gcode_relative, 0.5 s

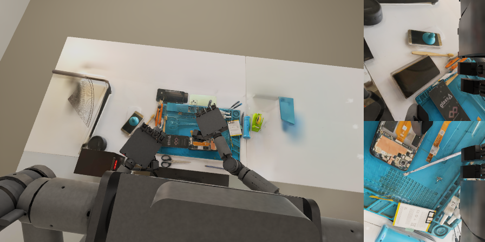R 355 -48 48, -14 -28 -95, -95 30 5, 72, tips -106 -35 153, -140 -108 148, -121 -131 149, -51 -80 42, -35 -101 41. L 209 220 151, 7 26 -96, 96 23 13, 76, tips -107 43 150, -142 125 146, -117 143 148, -47 84 40, -29 104 40. Camera 87 50 1035, 29 4 -96, 14 -99 0

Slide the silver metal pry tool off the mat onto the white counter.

T1 G91 G1 X-0.9 Y1.6 Z-10.2 A0.7 B0.5 C-2.2 S69.8
T2 G91 G1 X0.0 Y0.0 Z0.0 A0.0 B0.0 C0.0 S74.8
